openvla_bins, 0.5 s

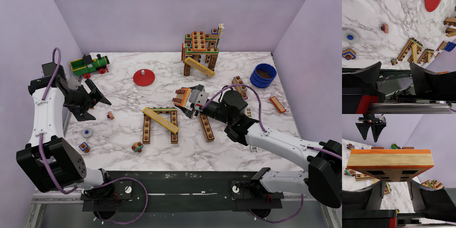R 37 -61 719, -90 -37 22, 37 -93 -4, 63. L -287 -19 775, 28 9 96, 73 -66 -15, 86. Camera 848, 0 -48 -88

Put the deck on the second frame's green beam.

97 114 143 154 141 135 66 168 99 99 130 172 123 253
